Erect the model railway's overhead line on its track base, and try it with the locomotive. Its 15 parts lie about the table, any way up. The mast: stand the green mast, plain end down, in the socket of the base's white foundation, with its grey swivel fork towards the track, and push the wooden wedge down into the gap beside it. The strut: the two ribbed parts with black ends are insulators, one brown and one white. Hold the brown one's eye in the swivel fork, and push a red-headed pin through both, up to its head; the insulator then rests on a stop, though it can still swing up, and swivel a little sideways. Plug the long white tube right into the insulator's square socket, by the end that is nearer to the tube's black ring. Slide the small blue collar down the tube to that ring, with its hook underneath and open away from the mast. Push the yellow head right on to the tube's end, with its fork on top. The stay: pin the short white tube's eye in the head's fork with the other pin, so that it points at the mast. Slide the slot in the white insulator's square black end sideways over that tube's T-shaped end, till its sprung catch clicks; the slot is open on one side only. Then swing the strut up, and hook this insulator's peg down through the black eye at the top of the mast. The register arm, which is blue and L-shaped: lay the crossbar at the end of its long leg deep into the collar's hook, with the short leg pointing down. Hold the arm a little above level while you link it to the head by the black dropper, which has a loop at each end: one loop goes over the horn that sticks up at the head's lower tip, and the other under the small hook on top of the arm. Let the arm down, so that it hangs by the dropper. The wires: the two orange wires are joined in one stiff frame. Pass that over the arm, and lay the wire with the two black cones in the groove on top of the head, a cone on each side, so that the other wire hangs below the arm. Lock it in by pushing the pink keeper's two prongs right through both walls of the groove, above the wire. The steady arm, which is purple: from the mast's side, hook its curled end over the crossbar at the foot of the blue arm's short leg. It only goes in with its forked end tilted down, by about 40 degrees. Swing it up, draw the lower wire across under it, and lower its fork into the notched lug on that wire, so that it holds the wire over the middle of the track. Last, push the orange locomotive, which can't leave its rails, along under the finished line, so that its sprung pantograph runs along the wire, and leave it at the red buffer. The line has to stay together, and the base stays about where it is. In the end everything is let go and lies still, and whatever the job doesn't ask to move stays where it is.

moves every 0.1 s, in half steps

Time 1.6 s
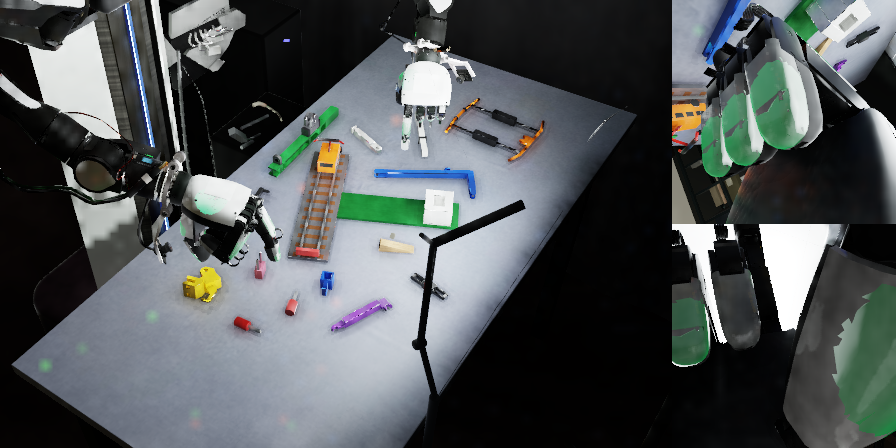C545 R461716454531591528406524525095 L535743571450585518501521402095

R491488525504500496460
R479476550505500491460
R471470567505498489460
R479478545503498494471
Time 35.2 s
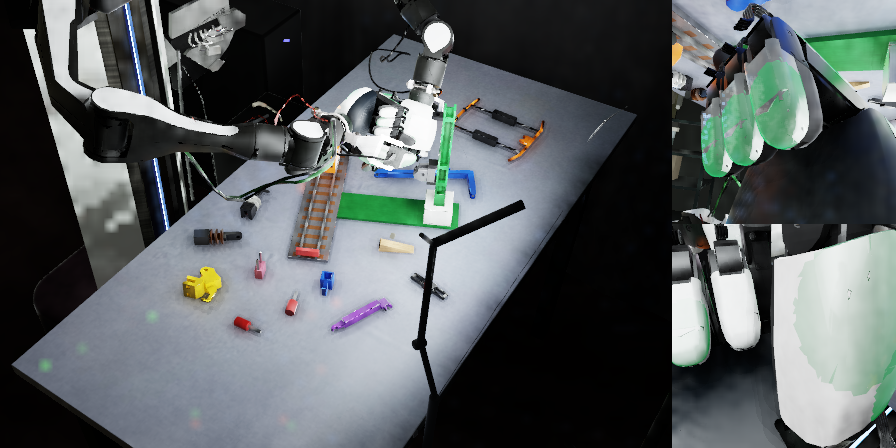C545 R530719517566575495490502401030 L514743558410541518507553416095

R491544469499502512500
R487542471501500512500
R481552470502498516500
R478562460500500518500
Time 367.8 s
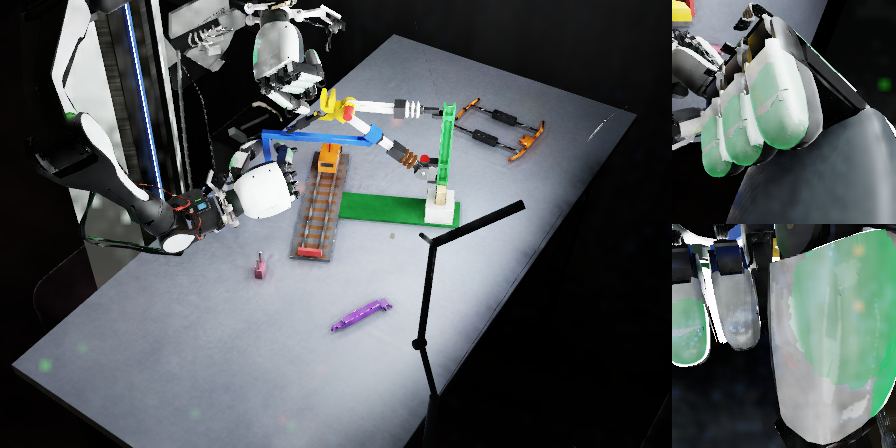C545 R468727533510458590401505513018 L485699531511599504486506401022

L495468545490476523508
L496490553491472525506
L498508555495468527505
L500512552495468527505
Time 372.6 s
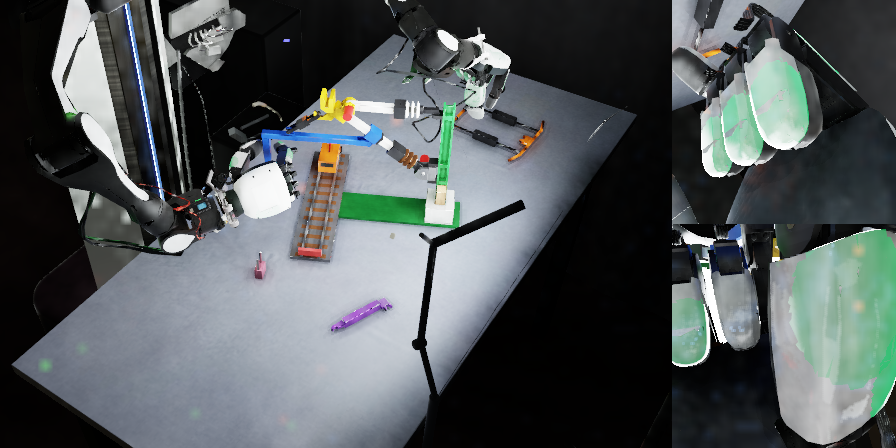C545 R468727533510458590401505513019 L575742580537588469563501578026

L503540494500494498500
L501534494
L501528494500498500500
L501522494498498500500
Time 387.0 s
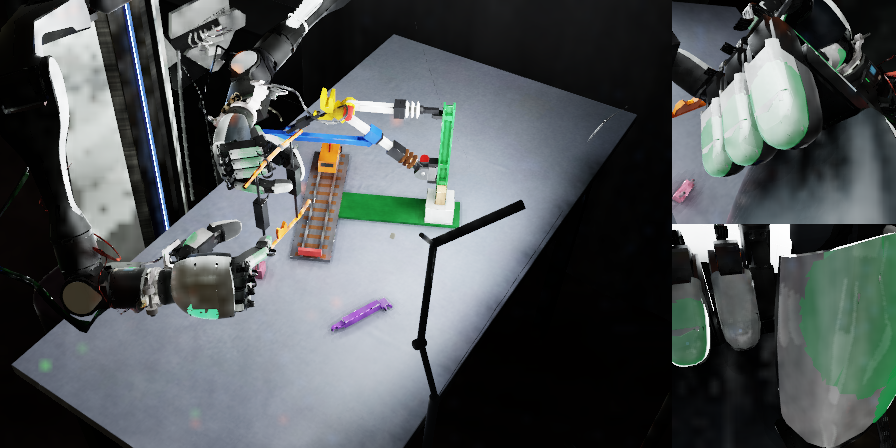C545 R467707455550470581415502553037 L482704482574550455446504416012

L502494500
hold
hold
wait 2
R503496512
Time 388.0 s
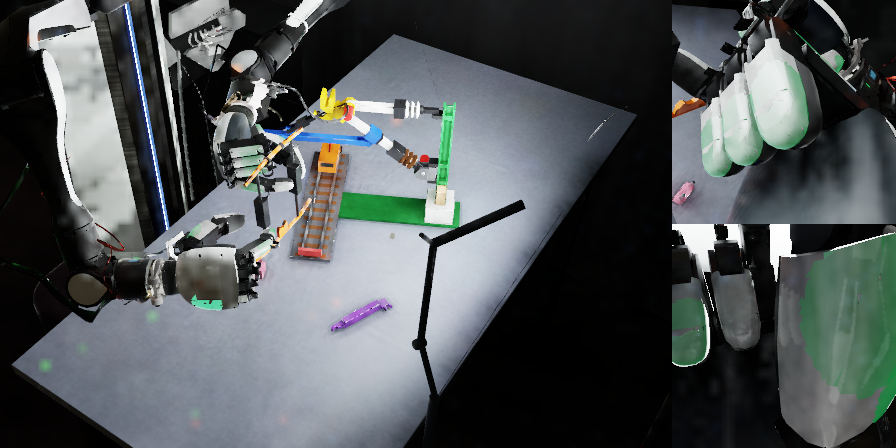C545 R468706459551471581415501553037 L482704482574550455447503416012

R508488517
R505492513
R505494510
R507494511
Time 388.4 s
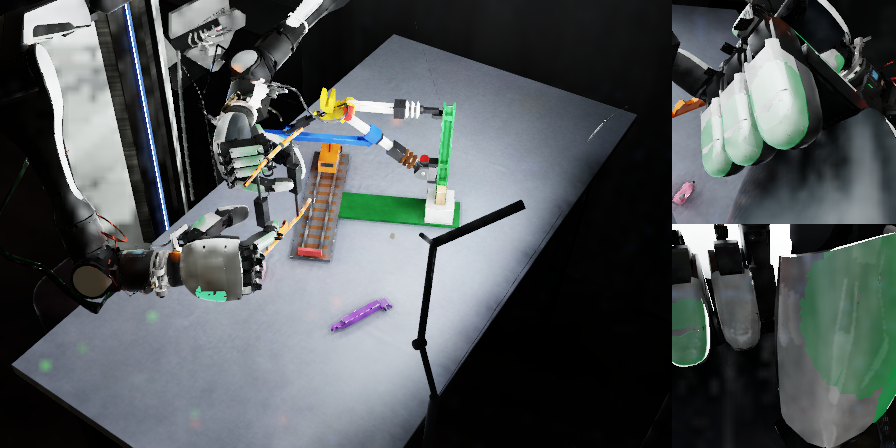C545 R469705461551471581415501553037 L482704482574550455447503416012

R507492513
R507492513
R505494508
R502496502
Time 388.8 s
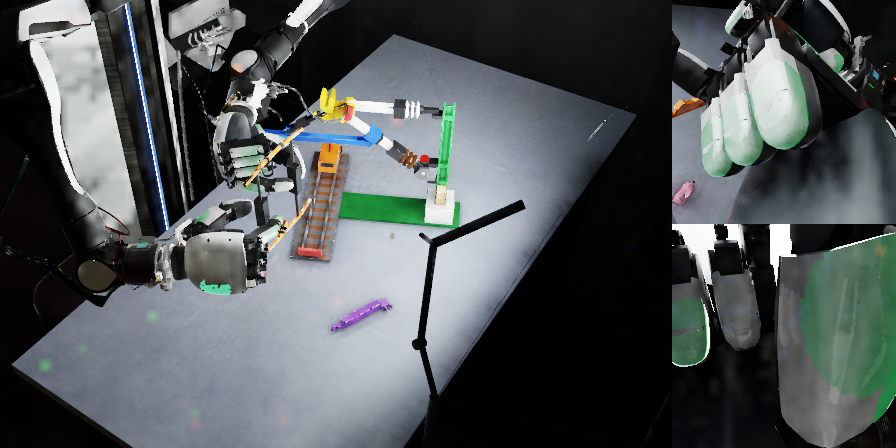C545 R470704464551470581415501553037 L482704482574550455447503415012

hold
hold
R500498498498500498468
R500498500498500498468
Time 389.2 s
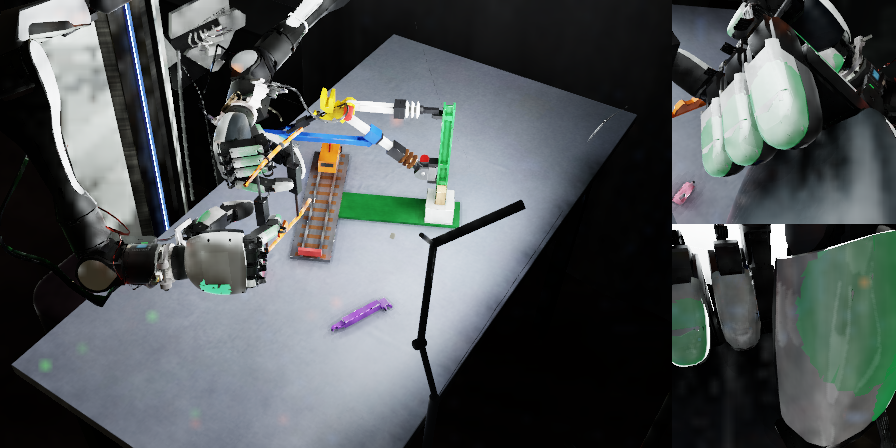C545 R470704463551471581415502553024 L482704482574550455447503416012

R500498500500500498478
hold
hold
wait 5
L500500500500500500526
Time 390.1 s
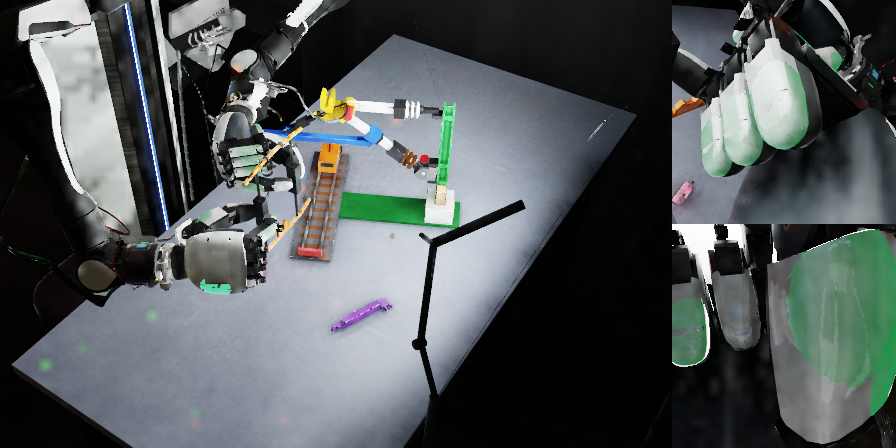C545 R470704464550471581415502553016 L482703482574550455446503416013

L500502500502500500526
L500500500502500500518
L498502498500500500511
L500500498500500500508
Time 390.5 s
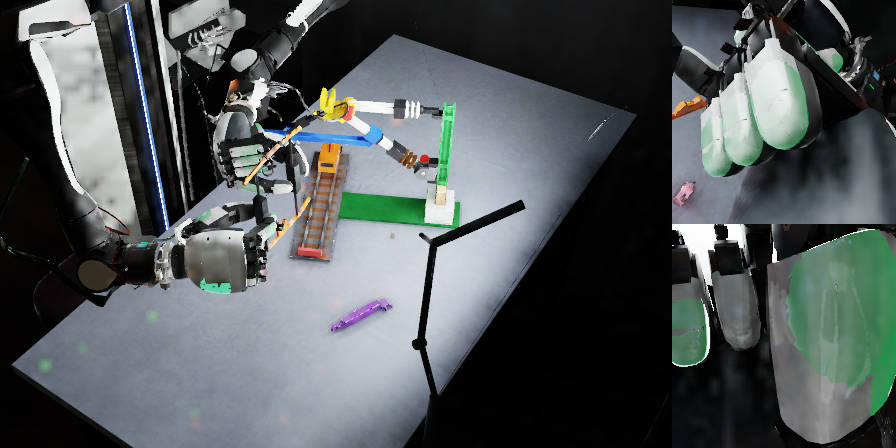C545 R470704464550471581415503553016 L482703482575549455447504415026

L498502500500500500506
L500502500500500500505
hold
hold
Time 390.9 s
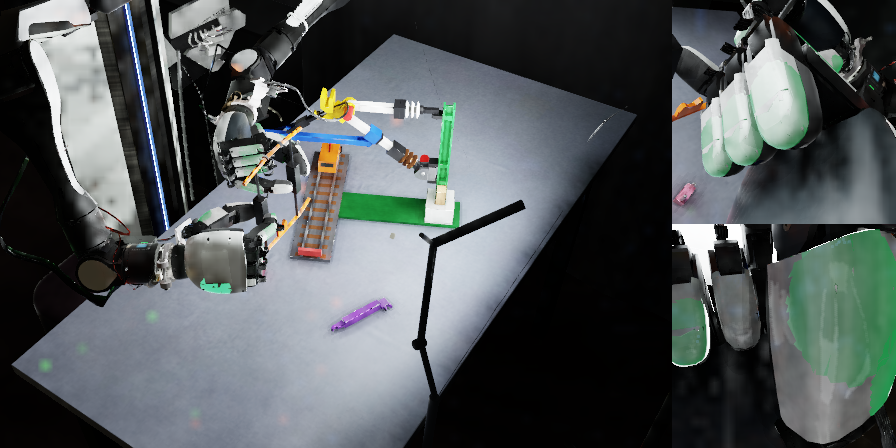C545 R470704464550471581415502553016 L482703482575549455447503415027

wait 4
L487490507
L472480517
L454472525
L445466528
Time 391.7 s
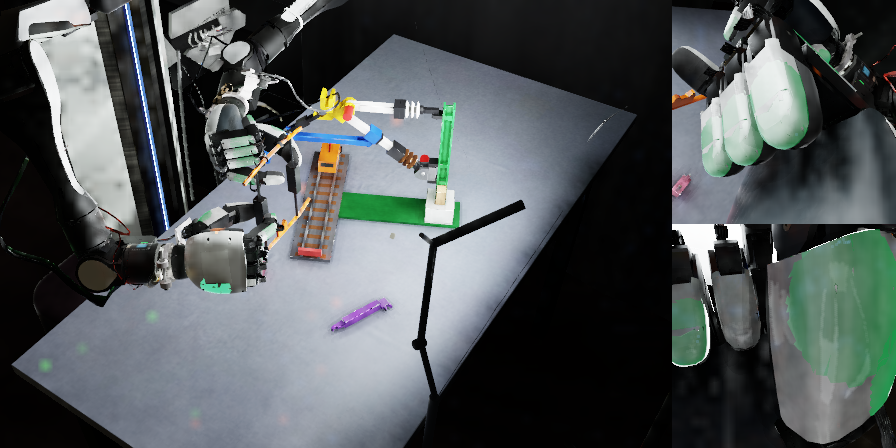C545 R470704464550471581415502553016 L478700485576549456448504415028

L457460533499512494500
L470456535500524486500
L496458535502530482500
L524464534500528478500
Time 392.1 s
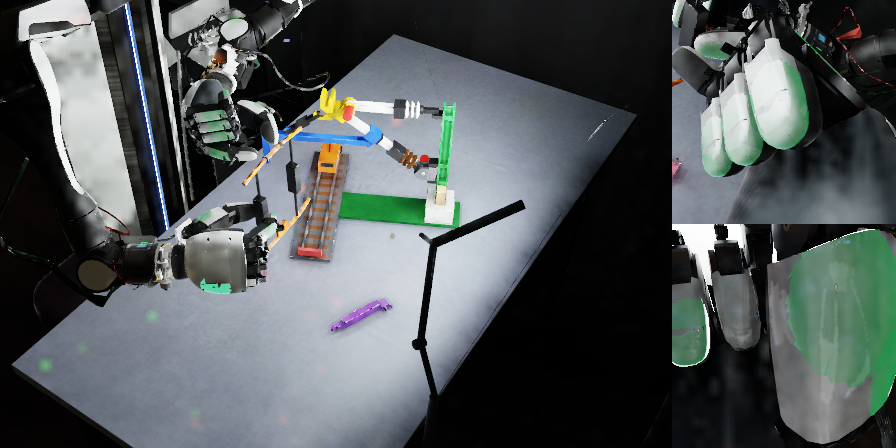C545 R470704464550471581415502553016 L470692490570541442433510426028

L540464532497526476500
L546460531495524474500
L547452529493524473500
L547448527491524471500
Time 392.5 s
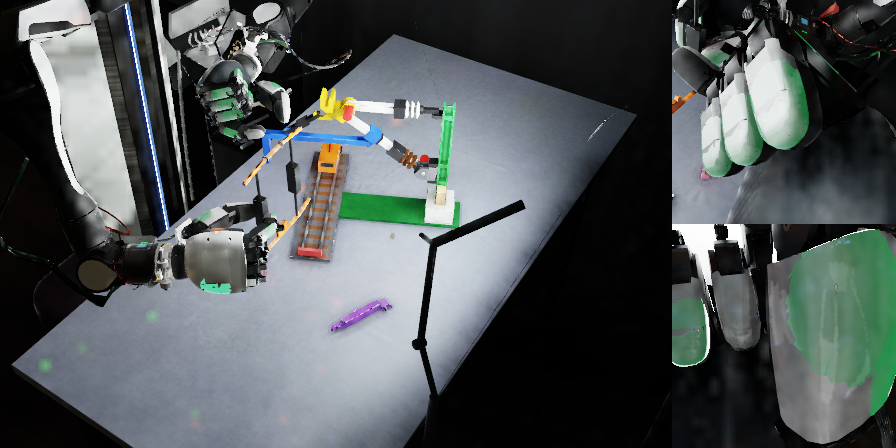C545 R470704464550471581415502553016 L474684494563527427422520440028

R488514523496494500490 L551452525493518473500
R479528549492488501490 L556456520493512477500
R474532561492486501490 L550460517491512477500
R471532567496486500490 L548462517492512479500
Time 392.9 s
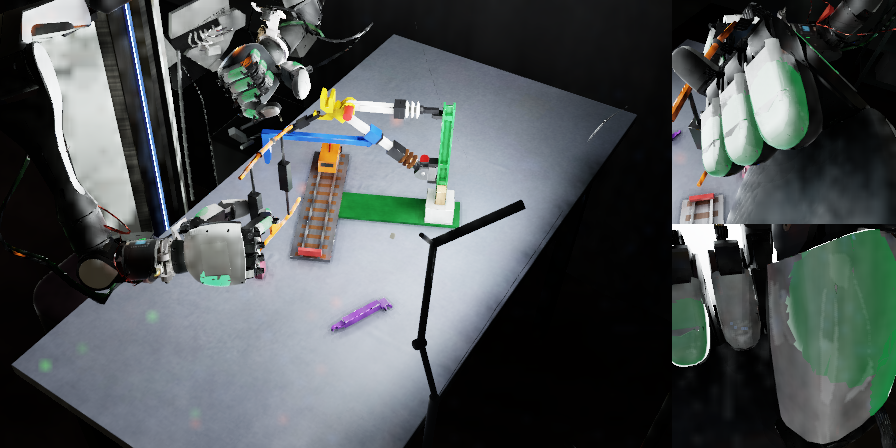C545 R467709471545476586412505547016 L481676497557512418420530449028

R469528568496486498490 L550464517494510479500
R472526561496486498490 L550464515494510479500
R471524563498486500490 L550466515495510476500
R469526566498486500490 L550470515495510474500
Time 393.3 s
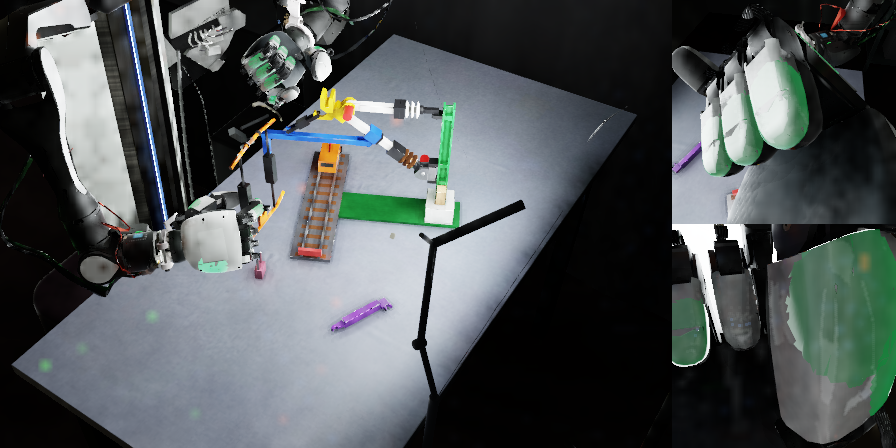C545 R461714483537480591408508539016 L488669499550501414421541454028

R471524563498486500490 L546472513495508474500
R471524563500484500490 L545478511495508476500
R471522565500484500490 L541478512497510474500
R473522563500486500490 L539484510500508478500
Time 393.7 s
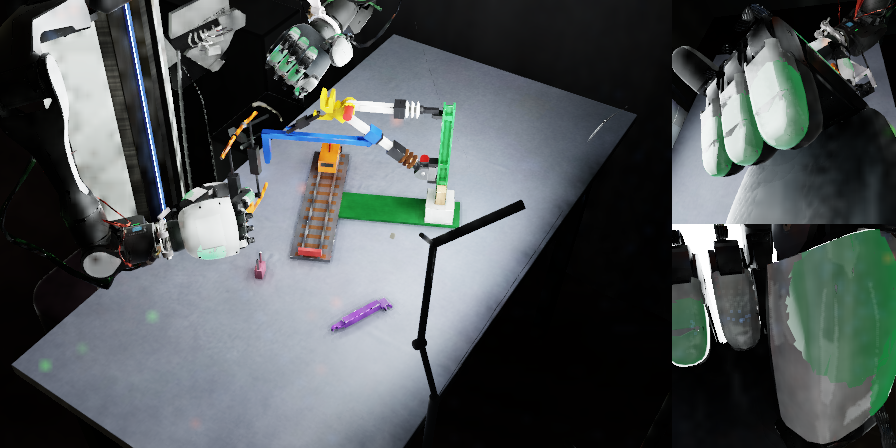C545 R456719495527483595405508529016 L496665501543491410426553459028

R473522567504486500490 L537486508499508476500
R475522569506486499490 L531490507499510474500
R477520567506488499490 L529492505499510476500
R485520570508490501490 L526496503501510476500
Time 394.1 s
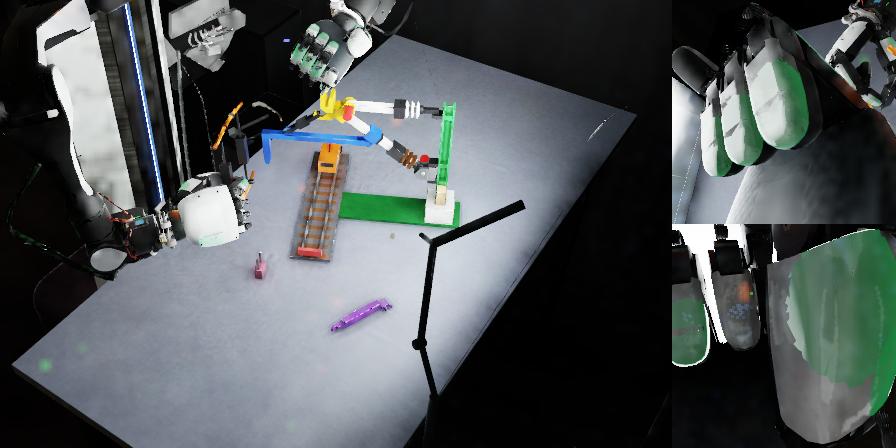C545 R451723506519481596402508520016 L502664503536484408434565463028

R494522575510490503490 L522498502501512476500
R496522575511492505490 L520498500501512476500
R515516563513494505490 L516502498504512477500
R527510547513496505490 L512504497504510479500
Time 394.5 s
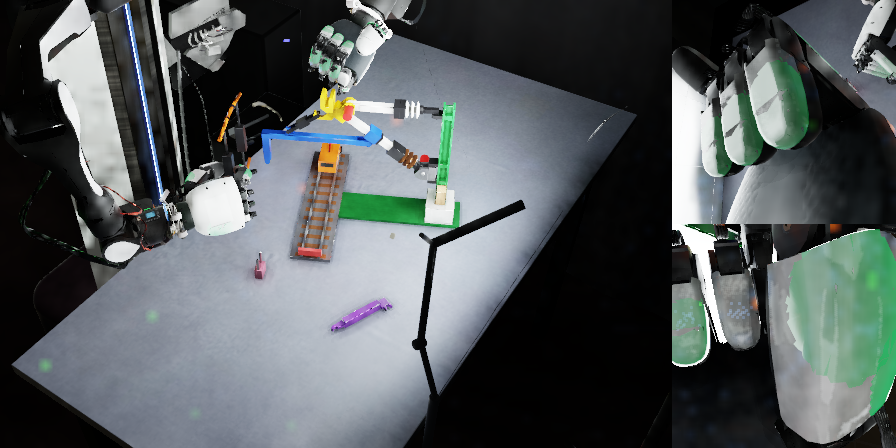C545 R452727518514476596401503516016 L506664504526480405443576468028

R532508537508498503490 L508504495502510484500
R525508529506498503490 L506502495501508488500
R518506520 L504500496501506492500
R509504509 L506506495504510483500
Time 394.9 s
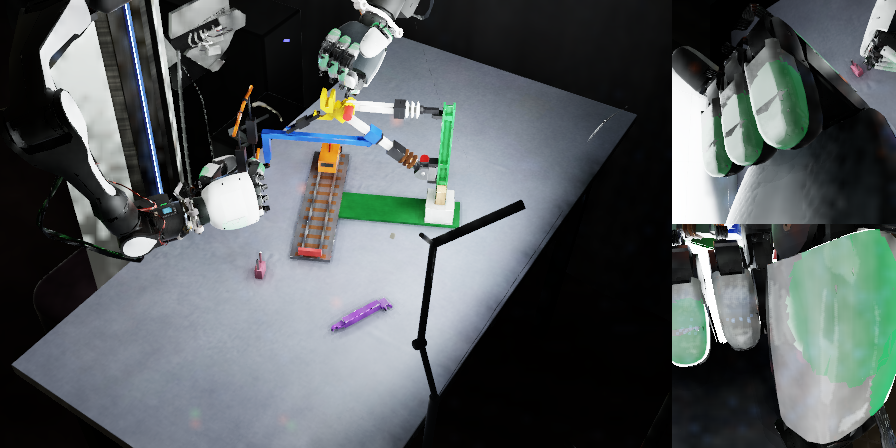C545 R456728523514472595401501515016 L507665503519479404448581472028

R504502502 L508510495506514477500
L510510495506512477500
L505508493504512481500
L501510492504512481500
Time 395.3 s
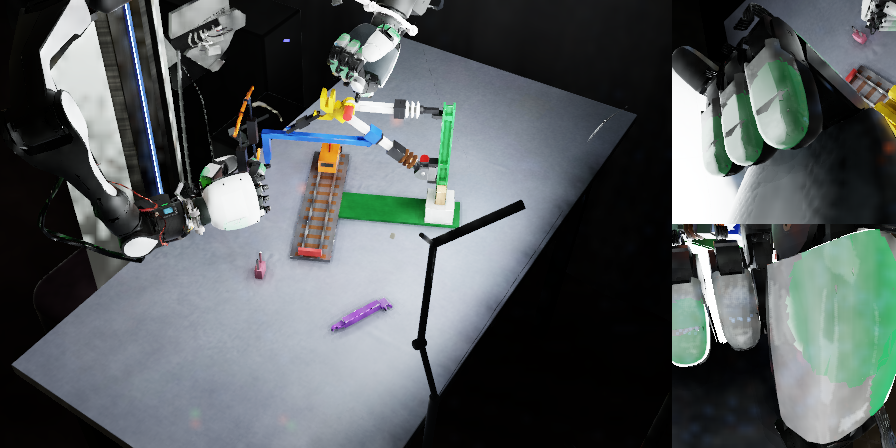C545 R456729523514472595401501515016 L509667503508480402459589479028

L503512492506512481500
L501508492506512485500
L499502494503506494500
L495498494
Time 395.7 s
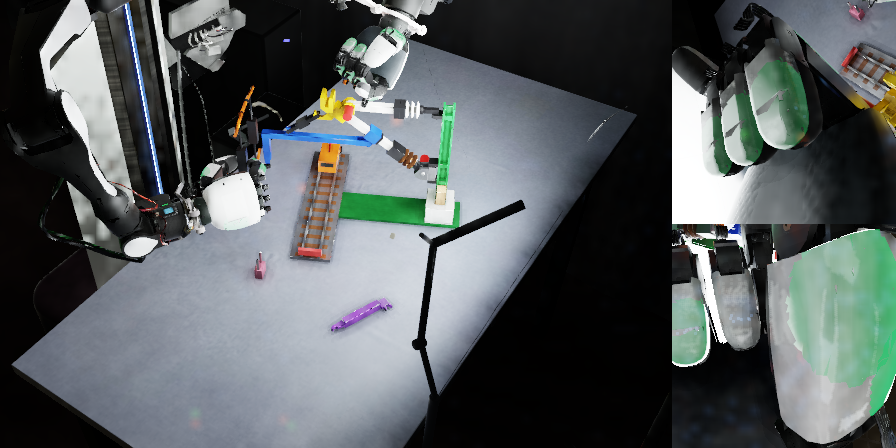C545 R456729523514472595401501515016 L510669502502483401465592484028

L494498497
L496498498
L496498498
L496498498
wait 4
R530500497502502500490
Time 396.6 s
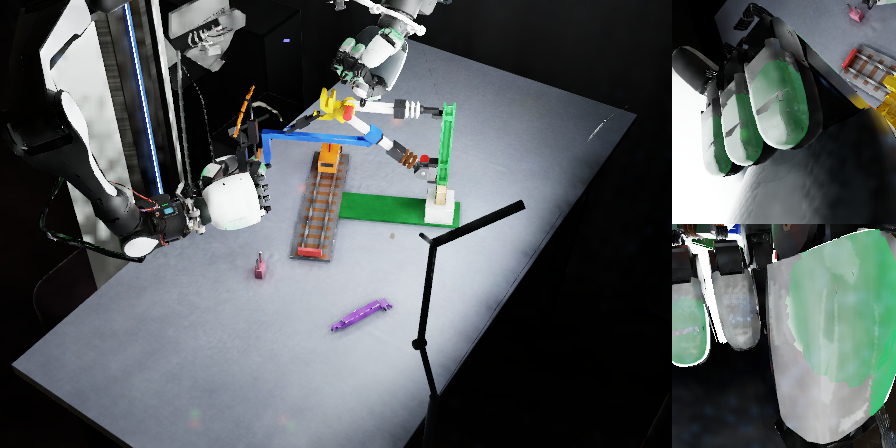C545 R457729523514472595401501515016 L510669502501483401465592484028

R559500492506504501490
R565500491
R553502492
R540500494
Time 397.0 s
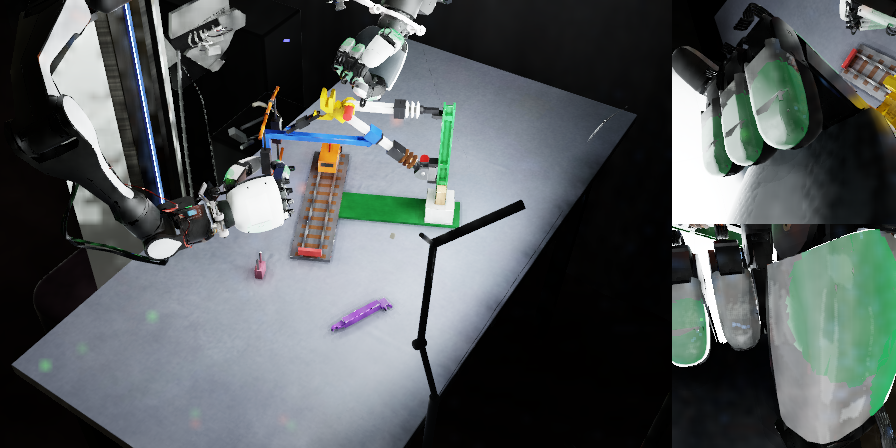C545 R468728522516469594401500517016 L510669502501483401465592484028

R534496494
R526490497
R522486498
R518478496
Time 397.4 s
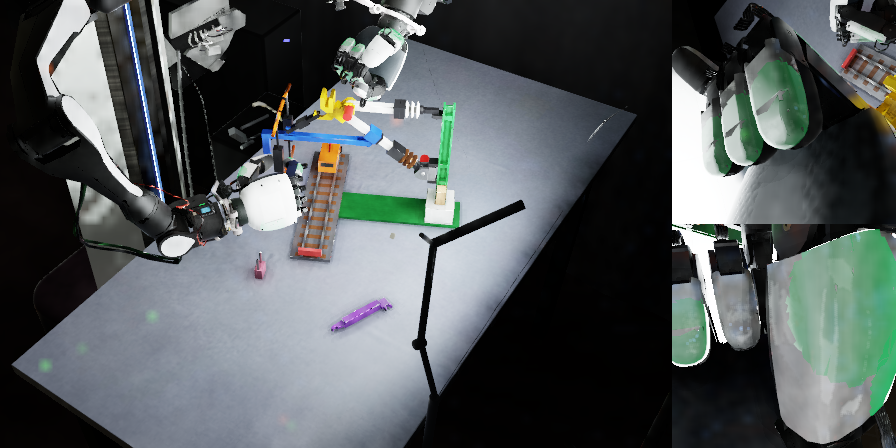C545 R473726521516469594401500517016 L510669502501483401465592484028

R517474494
R517466494
R516460496
R516456496
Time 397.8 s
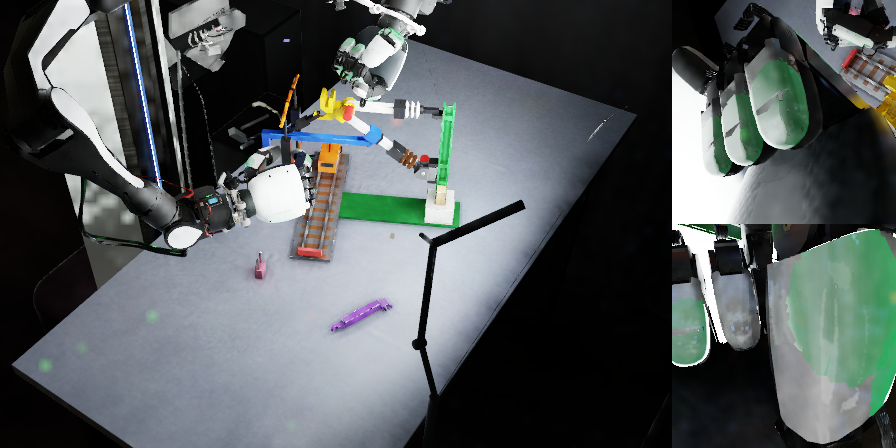C545 R477720521516469594401500517016 L510669502501483401465592484028

R516456496
R521462494
R525470493
R535480492
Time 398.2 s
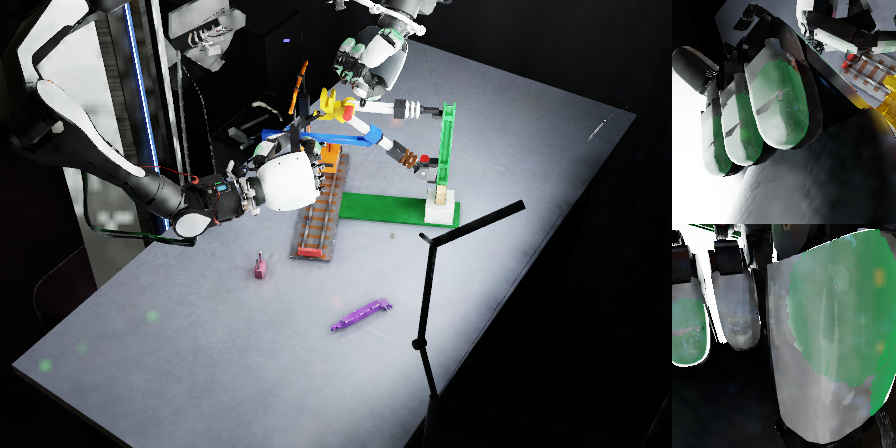C545 R482713520515469594401500516016 L510669502501483401465592484028

R539488492
R529496493
R526502495
R524506497
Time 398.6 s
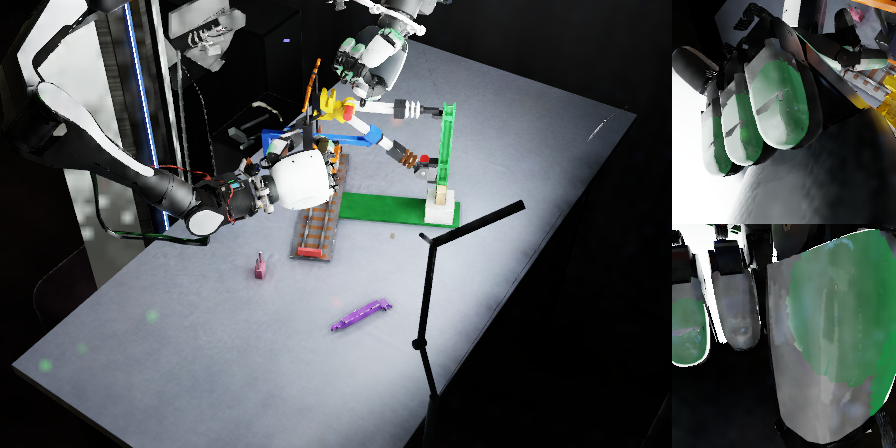C545 R487712519516470594401500516016 L510669502501483401465592484028

R524504497
R520504498
R518504498
R516504498
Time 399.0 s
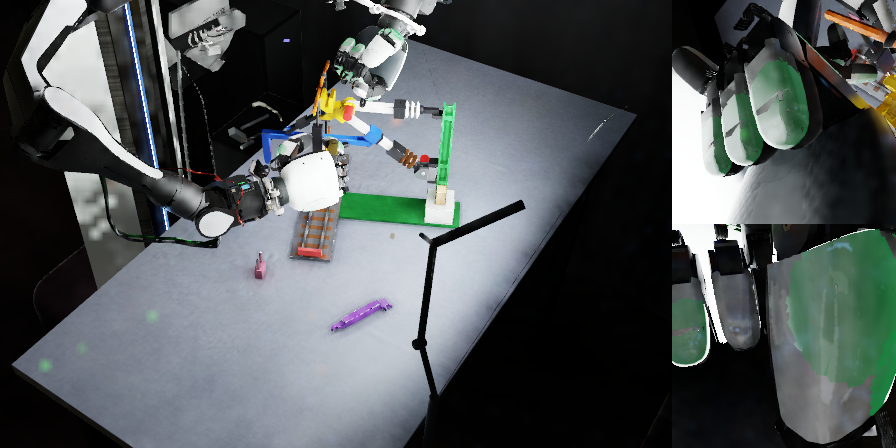C545 R491712518516470594401500517016 L510669502501483401465592484028

R516502498
R516502498
R510502499
R504502500
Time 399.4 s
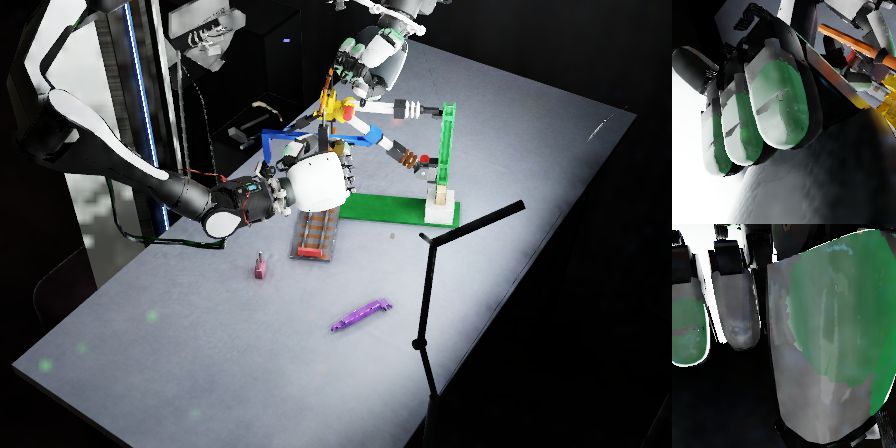C545 R493712518516470594401500516016 L510669502501483401465592484028

hold
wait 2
R502506500
R502512500
R500514500498500500490
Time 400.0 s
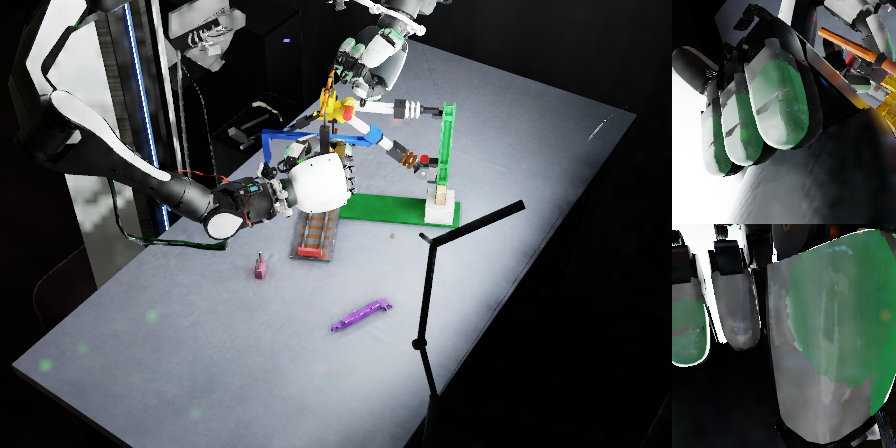C545 R494713518515470594401501516016 L510669502501483401465592484028

R500514500
R498516500
R498516500
R500510500
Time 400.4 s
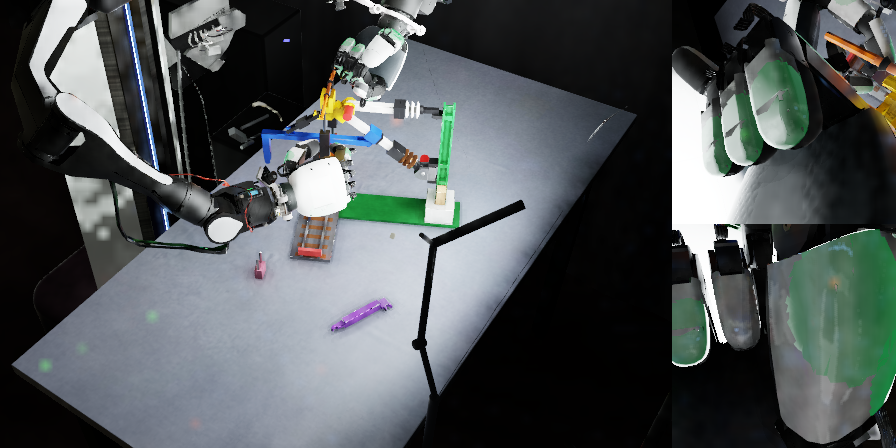C545 R494716518515471594401500516016 L510669502501483401465592484028

hold
hold
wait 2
R498500500
R498502502
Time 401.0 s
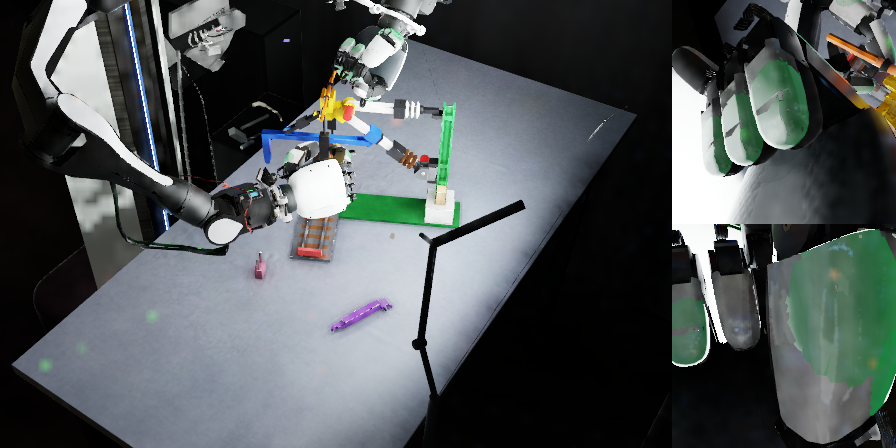C545 R494716518516471594401500516016 L510669502501483401465592484028

hold
hold
R498506502
R498512502
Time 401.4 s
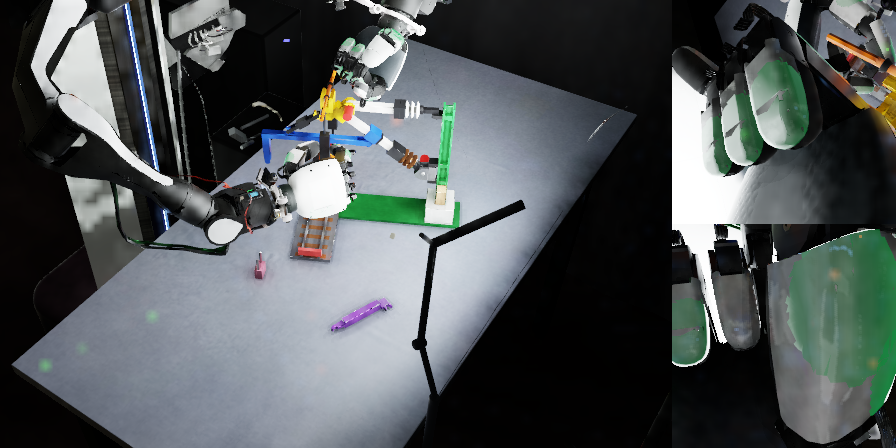C545 R494716518515471594401501516016 L510669502501483401465592484028

R500514502
R500516500
R502510500
R502504500
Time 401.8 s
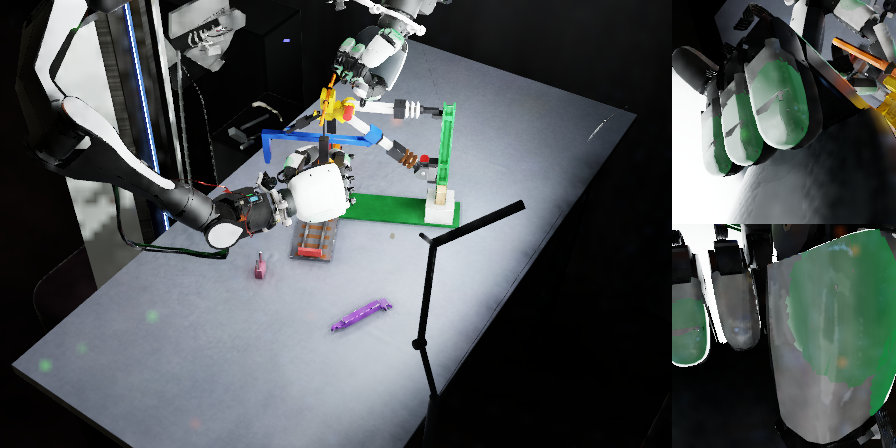C545 R493719518516471594401500516016 L510669502501483401465592484028

hold
hold
hold
R500506500
R500512500
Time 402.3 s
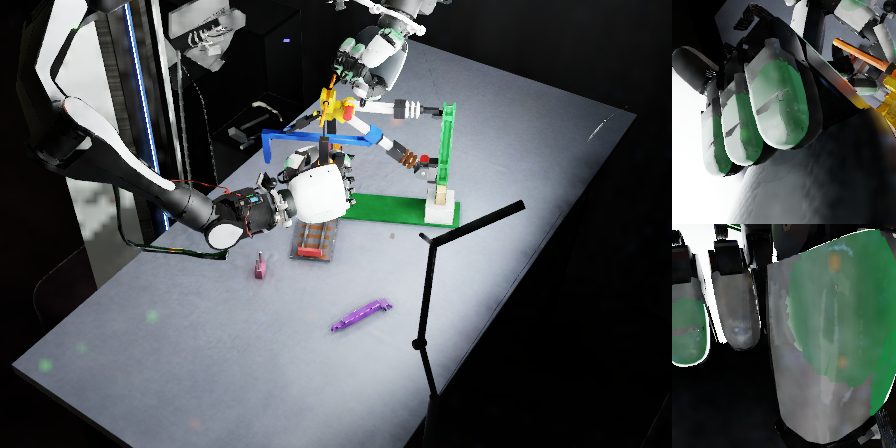C545 R493719518515471594401501516016 L510669502501483401465592484028

R500516500
R500512500
R500506500
hold
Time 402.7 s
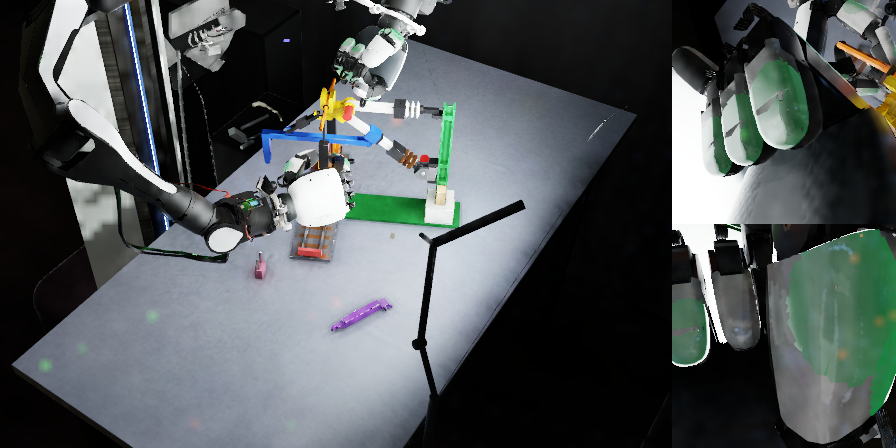C545 R493721518516471594401500516016 L510669502501483401465592484028

hold
hold
R500500500502500500524
R500500500502500500524
R500500500502500500518
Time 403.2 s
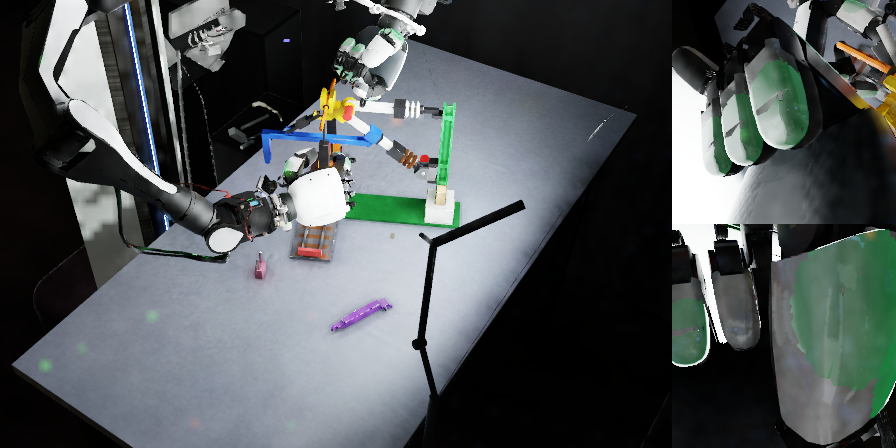C545 R493721518515470594401501516024 L510669502501483401465592484028

R500502500500500500511
R500502500500500502508
R500502498500500502506
R500500500500500500505
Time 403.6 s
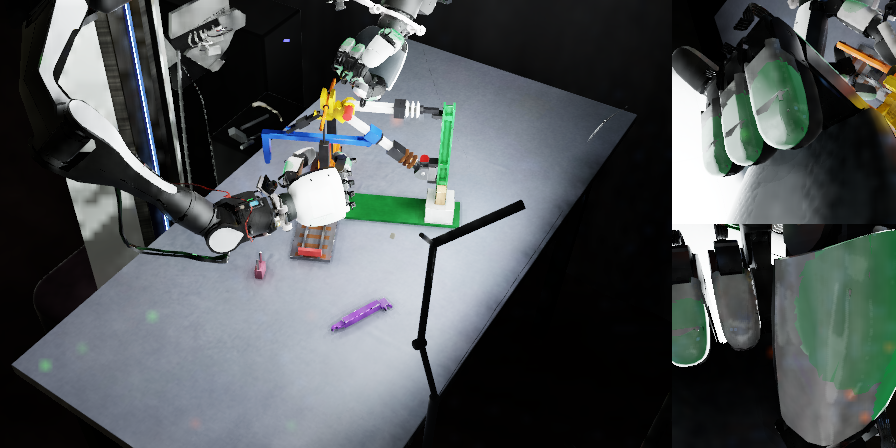C545 R493721519516469594401500516029 L510669502501483401465592484028

hold
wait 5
R499504486
R495508474
R496512460
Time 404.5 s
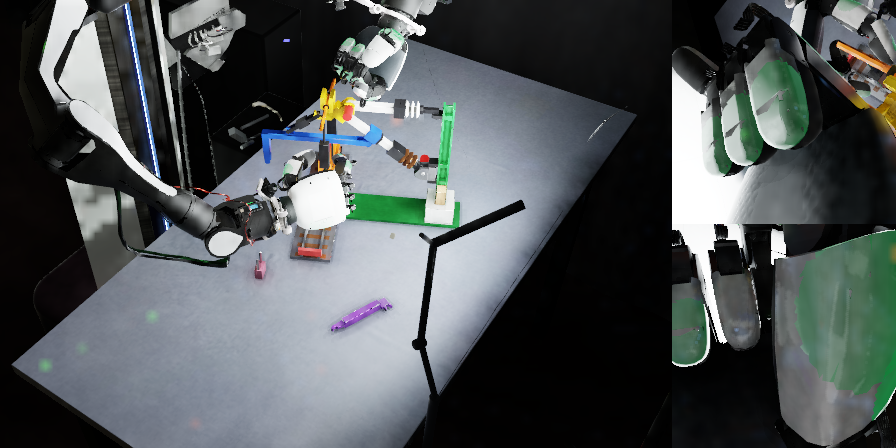C545 R493721516515469594401501516029 L510669502501483401465592484028

R493518452
R482520444486504500500
R469522437472506499500
R475512454480504500500
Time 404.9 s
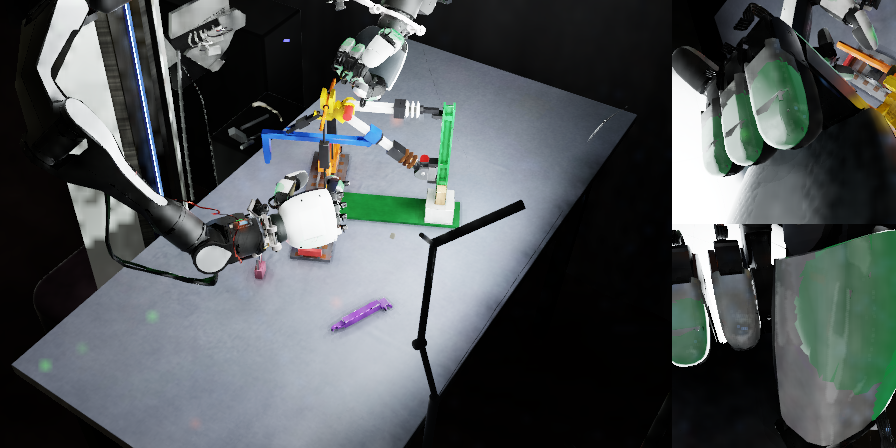C545 R490726506517479596402502518029 L510669502501483401465592484028

R472504465476506501500
R465506476468506501500
R456504481464506504500
R453504477462508504500
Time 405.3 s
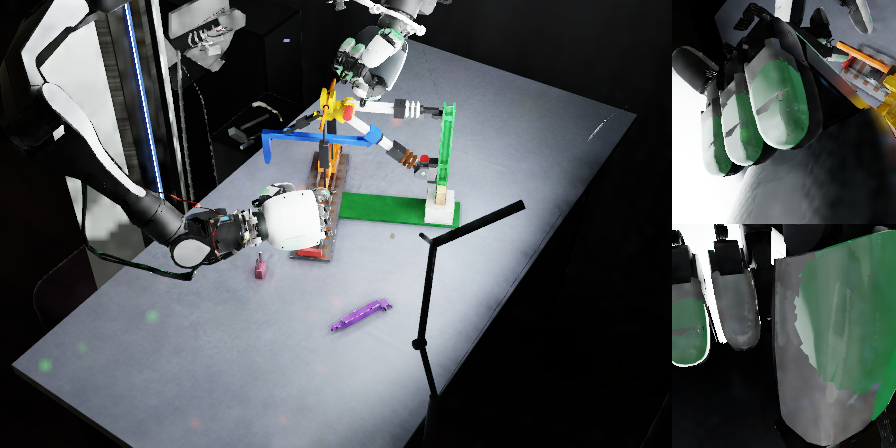C545 R484728502521502598402507521029 L510669502501483401465592484028

R450506481463506508500
R448508485463504510500
R450512487463504512500
R451514489463504512500
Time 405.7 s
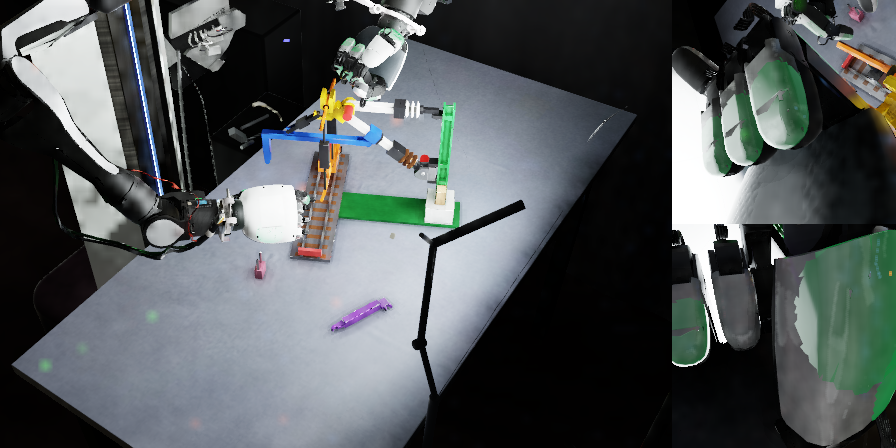C545 R475732498523530593403508522029 L510669502501483401465592484028

R454516487463502514500
R456516487463502514500
R464518480463504514500
R469518477465504512500
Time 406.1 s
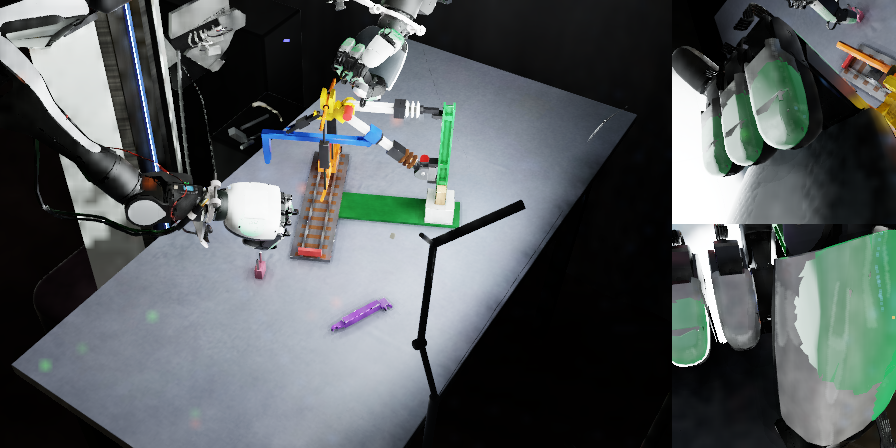C545 R468737494521556580403506522029 L510669502501483401465592484028

R477520470465502512500
R482522464465502512500
R488524461465502514500
R490524465469500513500
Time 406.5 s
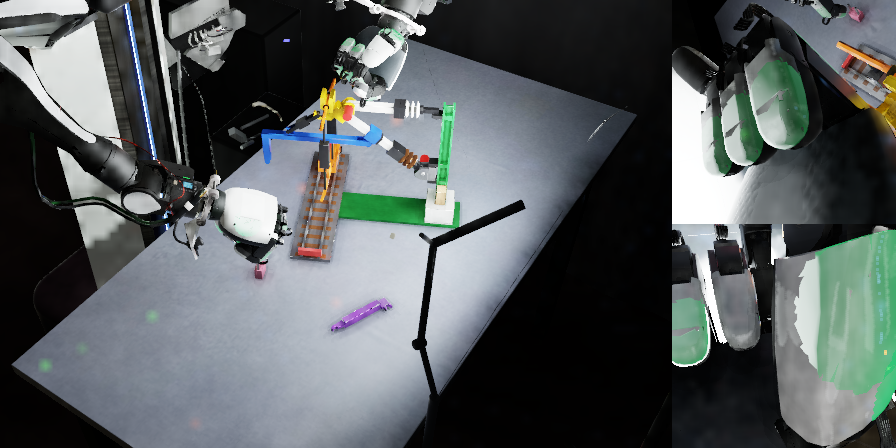C545 R465742485517577562403504522029 L510669502501483401465592484028

R494516481481500510500
R497520492490500505500
R498524500494498505500
R500526504494498505500
